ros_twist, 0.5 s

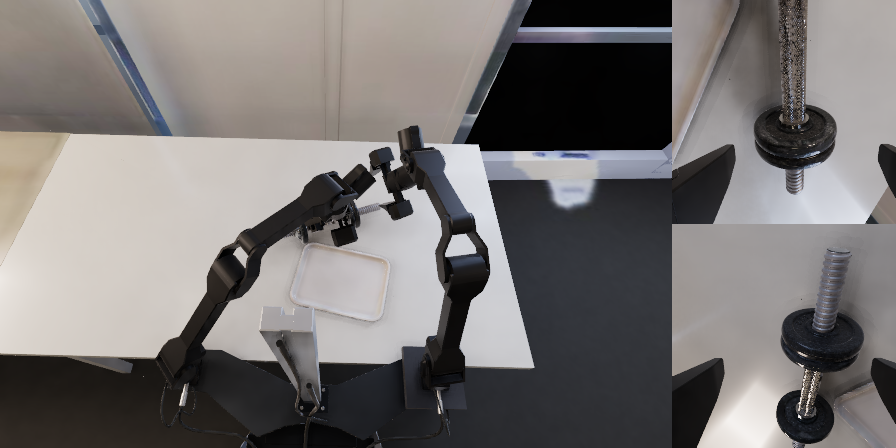R 458 -166 176, 31 41 -86, -81 -37 -46, 80. L 395 -58 156, 44 -4 -90, 86 32 40, 79. Camera -125 -49 985, 50 -1 -86, 2 -100 2

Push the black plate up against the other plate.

right_twist: {linear: {x: 0.000, y: 0.003, z: 0.000}, angular: {x: 0.01, y: -0.01, z: 0.01}}
right_gripper: {position: 0.080}
left_twist: {linear: {x: 0.001, y: 0.000, z: 0.002}, angular: {x: 0.00, y: -0.01, z: 0.00}}
left_gripper: {position: 0.080}
